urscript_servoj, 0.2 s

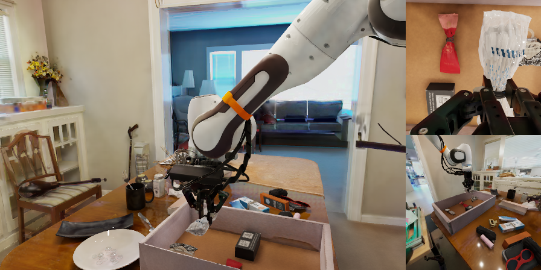R joints -5 7 -3 -129 -1 137 75, 532 -83 158, 0 0 -100, 99 12 0, 20. Camera 197 548 539, 47 -86 -19, -88 -48 -1
servoj([-0.0952, 0.1267, -0.0581, -2.2428, -0.0215, 2.3890, 1.3088])
rq_move(195)

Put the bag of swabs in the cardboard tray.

servoj([-0.0877, 0.2099, -0.0551, -2.2650, -0.0250, 2.4944, 1.3334])
rq_move(255)
